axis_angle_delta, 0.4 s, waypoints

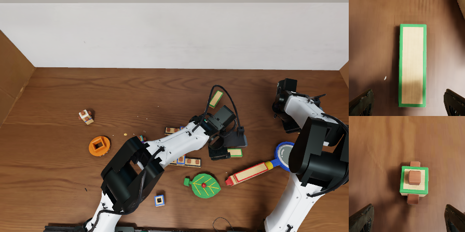R 425 -472 54, 4 -68 -73, -100 -2 -3, 63. L 309 -164 51, 3 -48 -88, -100 -6 -1, 63. Camera 54 4 754, 49 3 -87, 3 -100 -2

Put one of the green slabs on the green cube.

right position: -0.5 -0.6 -0.2; rotation: -0.79 0.52 -0.32 1.9; gripper: 6.4
left position: 0.0 -0.6 0.4; rotation: -0.94 0.25 -0.24 1.5; gripper: 6.4
